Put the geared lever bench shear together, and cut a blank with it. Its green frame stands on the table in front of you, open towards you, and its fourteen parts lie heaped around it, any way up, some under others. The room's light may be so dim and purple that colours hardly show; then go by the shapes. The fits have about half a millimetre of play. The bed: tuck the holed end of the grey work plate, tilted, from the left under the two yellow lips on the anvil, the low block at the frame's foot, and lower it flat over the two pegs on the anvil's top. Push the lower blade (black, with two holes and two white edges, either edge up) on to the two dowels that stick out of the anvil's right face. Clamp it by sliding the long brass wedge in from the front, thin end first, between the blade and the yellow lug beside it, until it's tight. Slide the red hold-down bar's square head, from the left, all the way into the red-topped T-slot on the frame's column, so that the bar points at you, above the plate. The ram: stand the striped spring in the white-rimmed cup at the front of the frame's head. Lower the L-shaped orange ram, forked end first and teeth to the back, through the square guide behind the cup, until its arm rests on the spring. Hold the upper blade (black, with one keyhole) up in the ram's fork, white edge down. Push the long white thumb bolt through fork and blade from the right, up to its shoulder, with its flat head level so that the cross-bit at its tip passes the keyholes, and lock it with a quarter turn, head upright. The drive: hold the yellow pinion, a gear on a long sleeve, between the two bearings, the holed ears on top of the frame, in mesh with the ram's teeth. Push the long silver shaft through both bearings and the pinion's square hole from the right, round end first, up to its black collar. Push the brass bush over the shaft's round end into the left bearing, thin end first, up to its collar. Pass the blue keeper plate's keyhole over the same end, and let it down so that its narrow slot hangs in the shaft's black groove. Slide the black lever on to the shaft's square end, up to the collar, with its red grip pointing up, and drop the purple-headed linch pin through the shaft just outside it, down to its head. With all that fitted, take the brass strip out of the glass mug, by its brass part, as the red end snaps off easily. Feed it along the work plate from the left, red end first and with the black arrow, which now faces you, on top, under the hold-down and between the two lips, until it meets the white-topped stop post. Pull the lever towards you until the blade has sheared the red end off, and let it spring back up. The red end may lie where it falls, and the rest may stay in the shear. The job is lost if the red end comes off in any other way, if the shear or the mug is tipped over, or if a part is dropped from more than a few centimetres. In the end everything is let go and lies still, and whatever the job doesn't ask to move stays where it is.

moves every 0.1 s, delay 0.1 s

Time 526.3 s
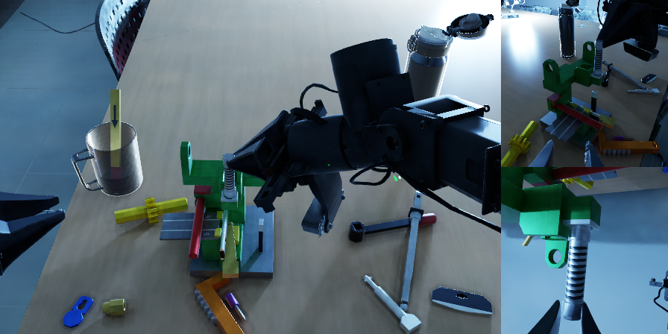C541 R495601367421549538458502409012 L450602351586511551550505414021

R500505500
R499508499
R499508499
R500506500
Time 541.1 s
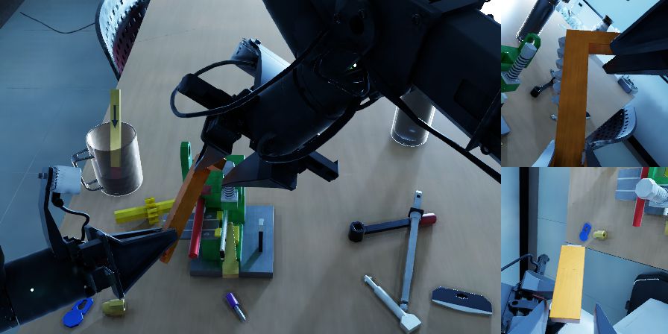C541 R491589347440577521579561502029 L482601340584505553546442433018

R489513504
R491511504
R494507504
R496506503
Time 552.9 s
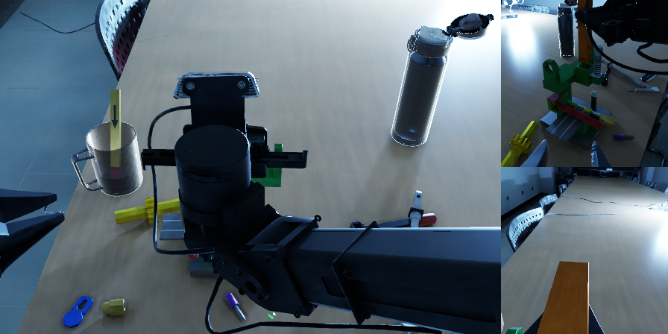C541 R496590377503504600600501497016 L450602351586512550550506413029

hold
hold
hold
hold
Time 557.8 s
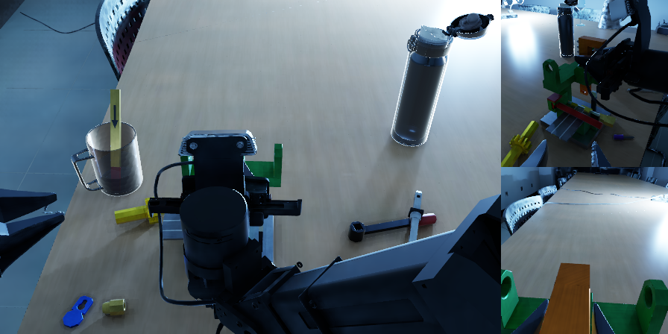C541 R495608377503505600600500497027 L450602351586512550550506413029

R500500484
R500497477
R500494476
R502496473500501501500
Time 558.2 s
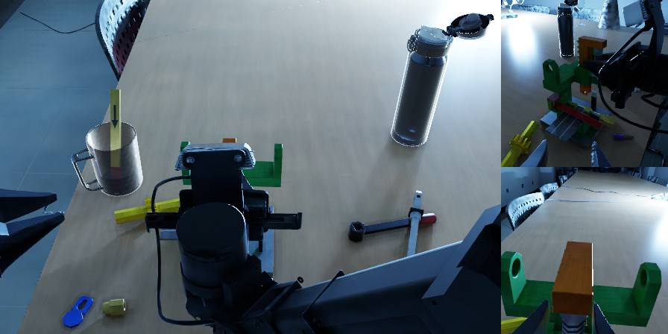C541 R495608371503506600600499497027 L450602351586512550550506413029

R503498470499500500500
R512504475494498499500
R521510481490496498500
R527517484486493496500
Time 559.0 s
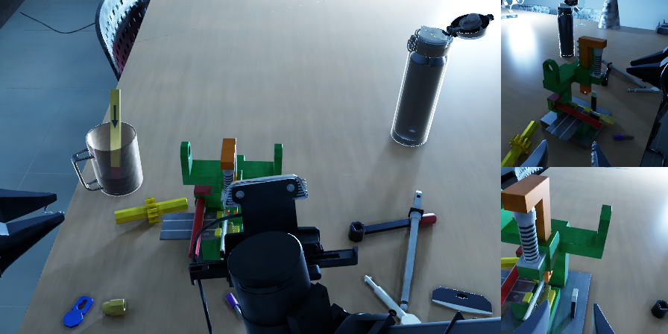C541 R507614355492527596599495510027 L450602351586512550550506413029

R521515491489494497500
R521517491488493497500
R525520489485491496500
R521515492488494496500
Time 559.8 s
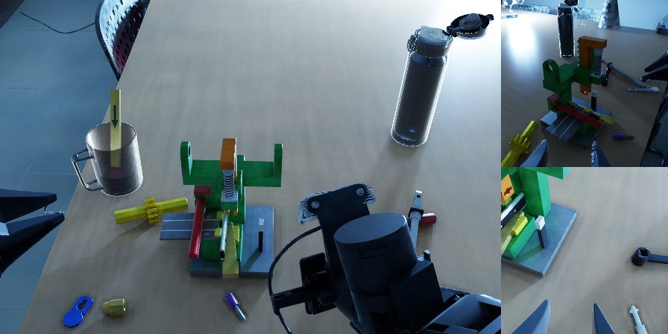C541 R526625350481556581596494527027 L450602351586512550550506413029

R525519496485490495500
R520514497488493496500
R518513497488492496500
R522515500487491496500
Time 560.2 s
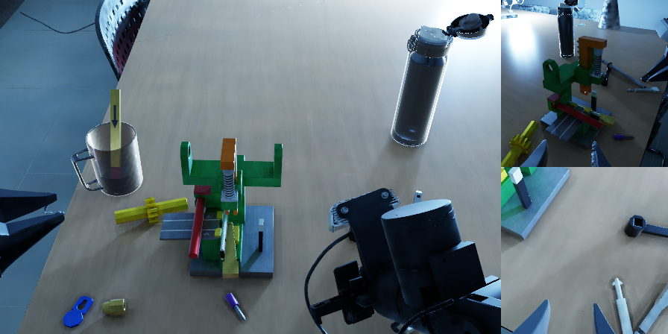C541 R534630349477569569593495536027 L450602351586512550550506413029

R520514500489493496500
R515513499490492497500
R514511500490492497500
R517511501491494497500
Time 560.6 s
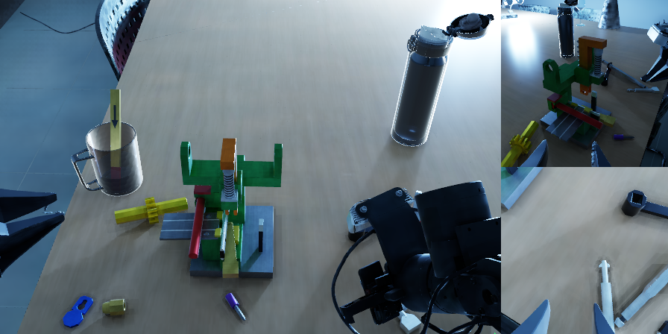C541 R541634350475577559590497542027 L450602351586512550550506413029

R513510499492494497500
R507507499494495499500
R505506500495496499500
R505505500495497499500
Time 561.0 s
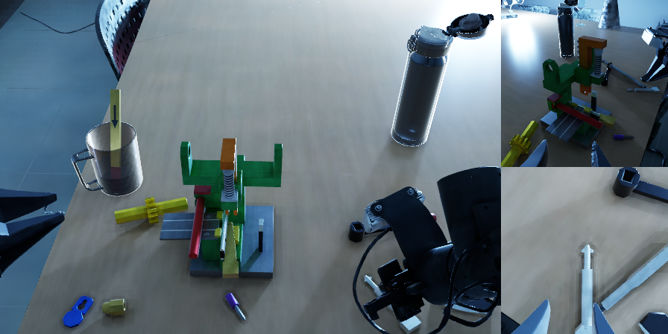C541 R546637351474583550588498547027 L450602351586512550550506413029

R506505500495497499500
R505505500496497499500
R505505500496497499500
R505505500496497499500
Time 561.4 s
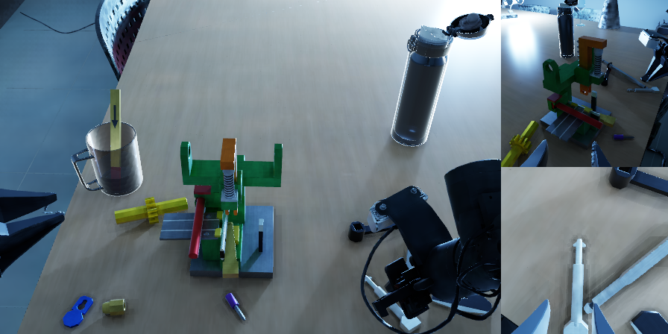C541 R548639352475585546587499549027 L450602351586512550550506413029

R503503499497498500500
R500502498
R499501499
R498501499
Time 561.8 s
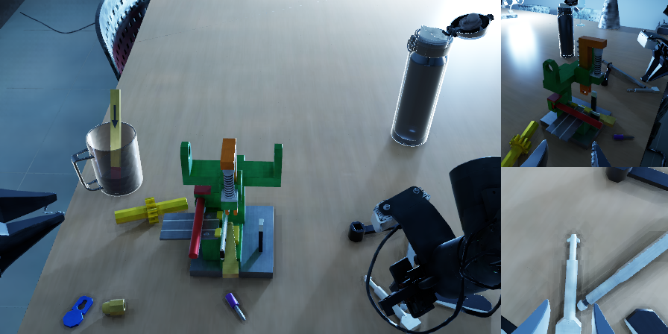C541 R550640352474586544586500550027 L450602351586512550550506413029

R499501498
R499501498
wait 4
R496508504
R494515507
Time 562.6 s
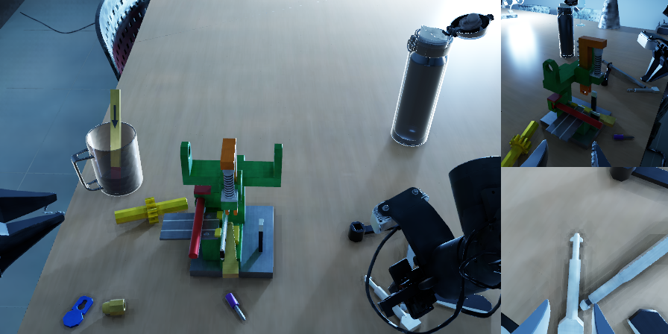C541 R549640352474586543586501551027 L450602351586512550550506413029

R494513508
R496511507
R497511507
R497511506
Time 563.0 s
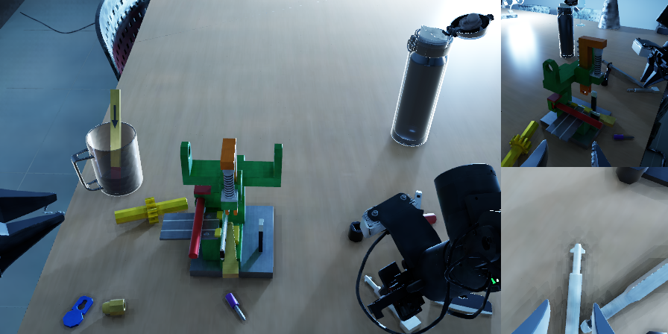C541 R547645354473586543586501552027 L450602351586512550550506413029

R498509504
R499505503
R499505503
R498506503
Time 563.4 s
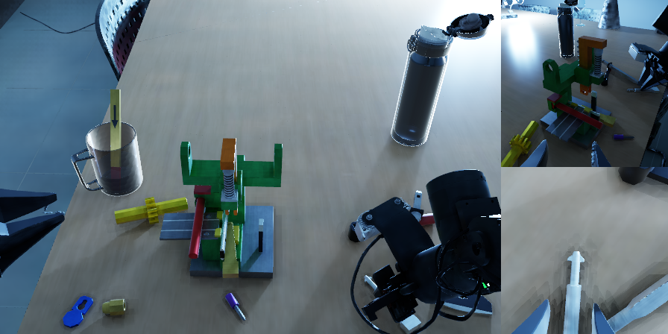C541 R547648355473586543586501552027 L450602351586512550550506413029

R498507504
R498507504
R499504502
hold
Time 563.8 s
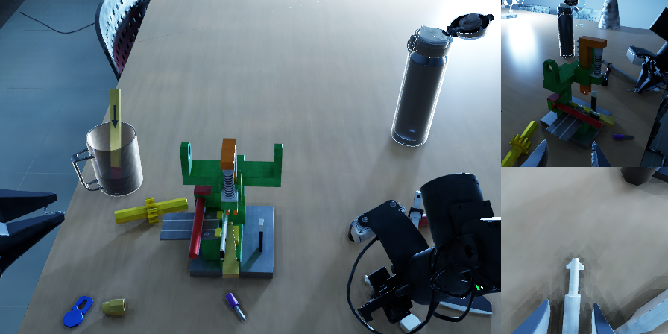C541 R546650357473586543586501552027 L450602351586512550550506413029

R500501500501500499473
R501501500501500499473
R501501500500501499486
R501500501500501499491
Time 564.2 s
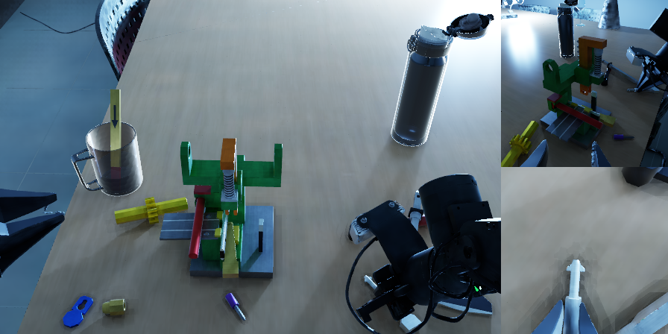C541 R546650357474586543586501552009 L450602351586512550550506413029

R500500500500500499491
R500500500500500500491
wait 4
R501488500
R501475500
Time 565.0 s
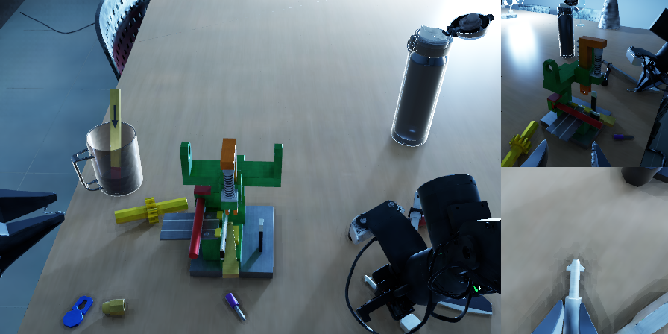C541 R546650356474587543586500551009 L450602351586512550550506413029

R492473509500496500491
R482480517500493500491
R474495520498489500491
R472502521497488500491
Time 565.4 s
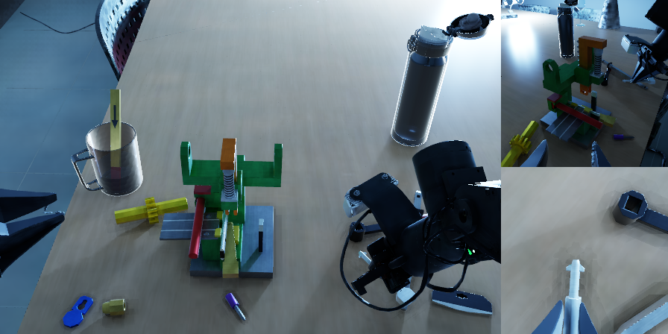C541 R541642363472587542582499557009 L450602351586512550550506413029

R475504520498489500491
R481502514499492500491
R485504510499493501491
R487506509499494501491
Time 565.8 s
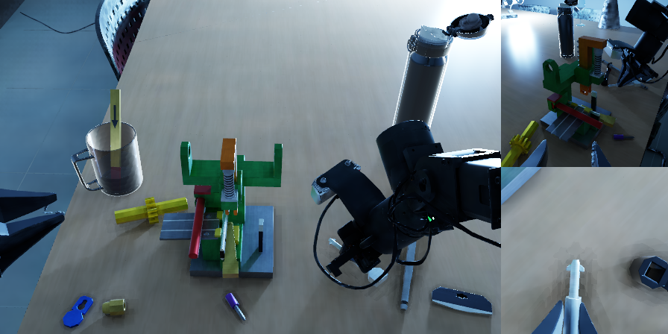C541 R534644370469587537576500565009 L450602351586512550550506413029

R488507508499494501491
R490505506499495501491
R492502504500497501491
R495503501
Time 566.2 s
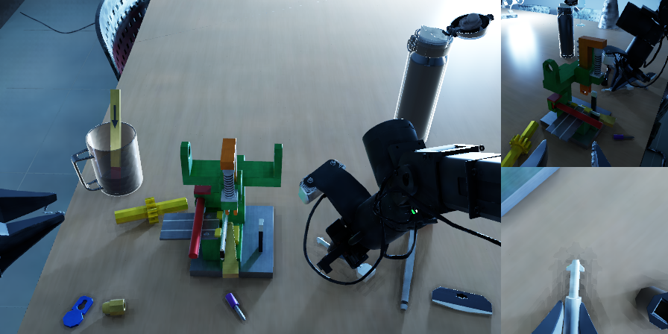C541 R531647372467588535573501568009 L450602351586512550550506413029

R496504500
R498506501
R498507500
R498507500
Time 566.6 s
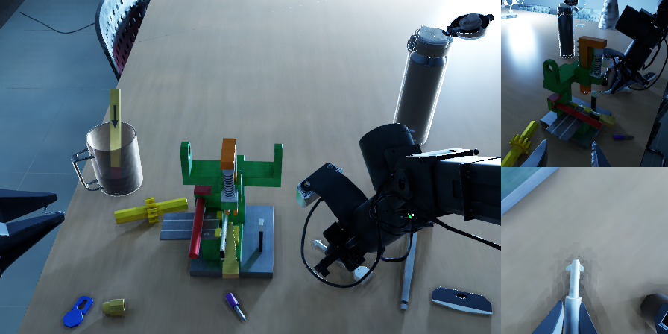C541 R531649373467588535573501569009 L450602351586512550550506413029

R498504500
R498501500
hold
R498500499
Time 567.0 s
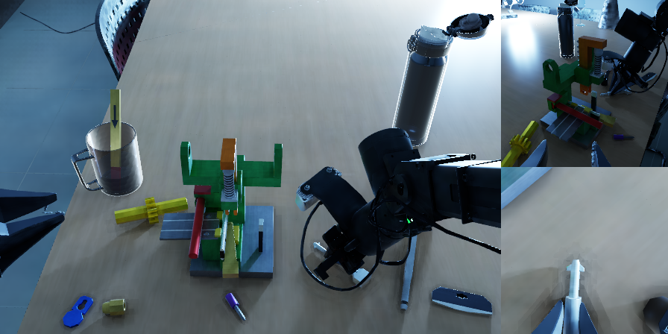C541 R530650373466587535573501569009 L450602351586512550550506413029

hold
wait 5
R501500501
R502500501
R502500501500501500514
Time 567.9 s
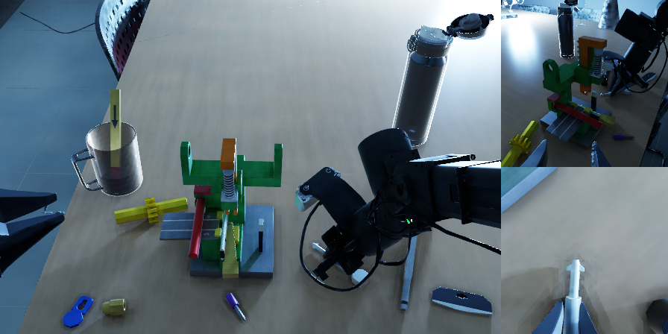C541 R530650373466587535572501569009 L450602351586512550550506413029

R502500501500501499512
R502500501500501499509
R502500501
R502500501
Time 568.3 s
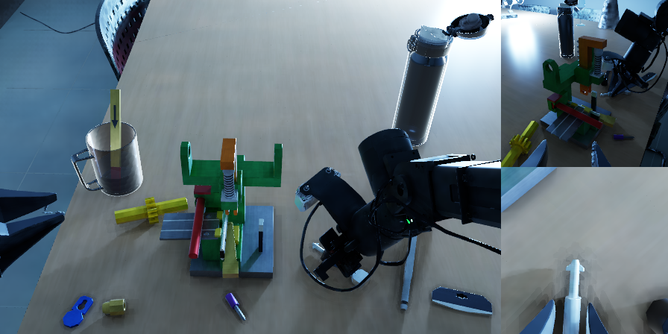C541 R530650373466587535572501569020 L450602351586512550550506413029

R502500501
R504493498 L505499497496498499500
R506486495 L510497493491495499500
R511478492 L516497491486492498500
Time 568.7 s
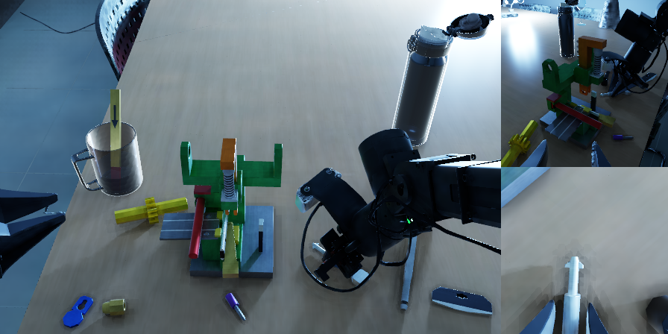C541 R531649372467588534572501569020 L452601349585513551551503414029

R514473490501499500500 L517499490482489498500
R523478487499495498500 L515501491482489498500
R529484484498491497500 L512501493483490498500
R532488484497490496500 L511501495486491499500
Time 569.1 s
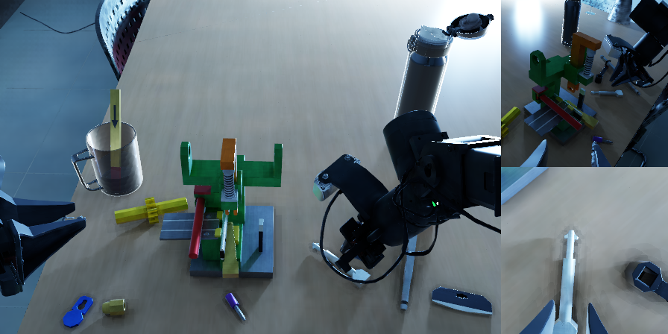C541 R539641368467589532570500572020 L458601345579523557560486422029

R532490485498488496523 L511499495487491499500
R533492484498487495523 L511498494487491499500
R533494483497486495513 L510498494487491498500
R534496484497486495500 L510498494487492498500
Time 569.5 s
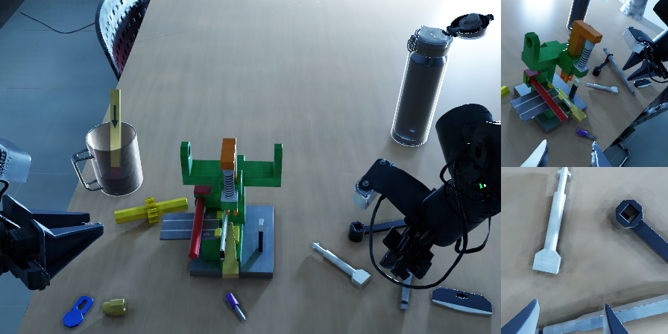C541 R552639363469592525560498580042 L463601343574531560567473431029

R534499484497486496500 L511498495487491499500
R534501484497486496500 L511497494488491499500
R532503485497486496500 L510498494488491499500
R529503486497487496500 L508498495489492499500
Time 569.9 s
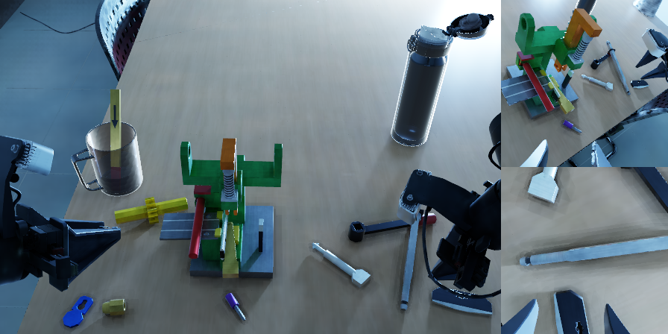C541 R566638358471594517547498588042 L467600340569540561573463442029

R525503487497489496500 L507498496491493499500
R520502489498491496500 L506499497492494499500
R514501492498493498500 L504499499495496499500
R512500493498494498500 L503498499496496499500
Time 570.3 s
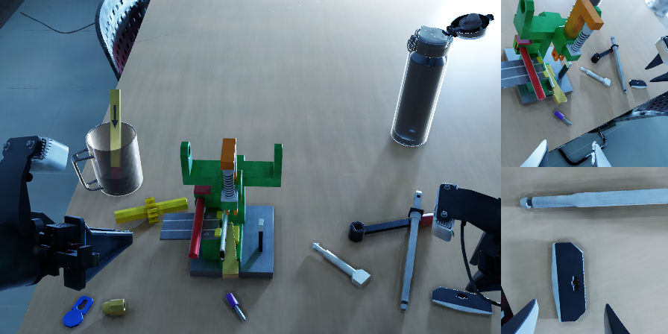C541 R574639355474596512537498593042 L470600338565545561576457451029

R510501493498495499500 L503498499497497500500
R509501493498496499500 L503497500497497500500
R508500495498497499500 L502498500497497500500
R508500495498497499500 L502498500497497499500
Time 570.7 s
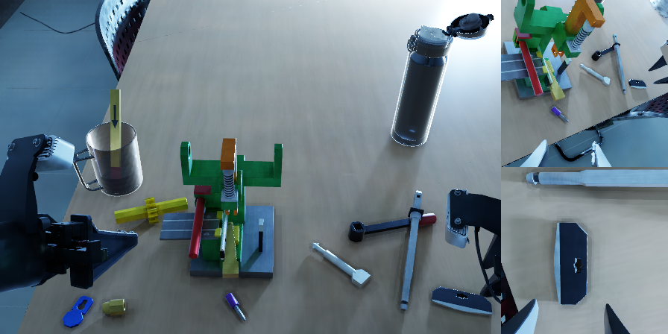C541 R577639353475596510532499595042 L471600337564548561577455455029

R508500494499497499500 L502498499498498499500
R508500494499497499500 L503498499498498500500
R505500495 L502497500
R502500496 L501497501
